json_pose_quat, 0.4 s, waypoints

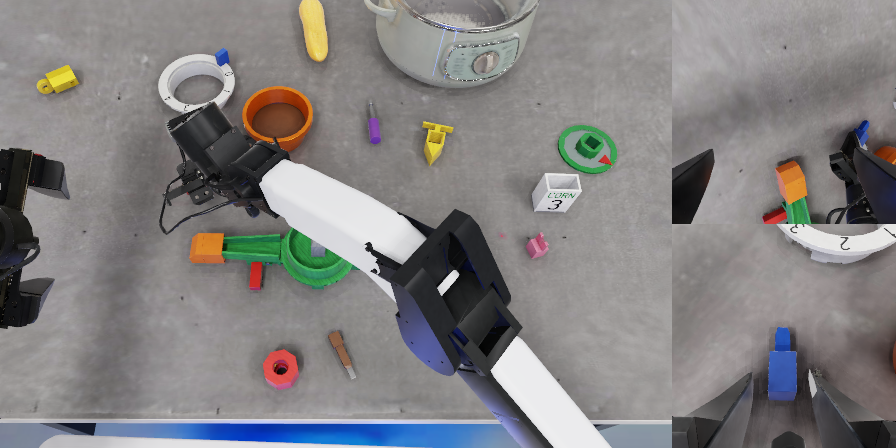R 449 179 18, 55 36 -75, 54 -84 -1, 34. L 258 301 162, 43 -2 -90, 90 -12 43, 87. Camera 4 -1 706, 46 0 -89, 3 -100 2
{"right": {"position": [0.449, 0.179, 0.018], "rotation": [0.102, -0.899, -0.263, -0.336], "gripper": 0.034}, "left": {"position": [0.258, 0.301, 0.162], "rotation": [0.154, 0.733, 0.644, 0.157], "gripper": 0.087}}

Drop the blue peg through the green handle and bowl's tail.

{"right": {"position": [0.452, 0.181, 0.016], "rotation": [0.104, -0.897, -0.264, -0.339], "gripper": 0.033}, "left": {"rotation": [0.154, 0.733, 0.645, 0.156], "gripper": 0.088}}
